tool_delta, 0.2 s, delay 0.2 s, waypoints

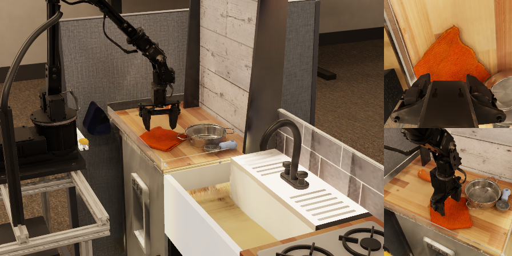R -74 501 1280, 0 100 1, 97 0 23, 50. Camera 543, 0 37 93, 100 -1 0

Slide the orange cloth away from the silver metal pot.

R499501504499499501500
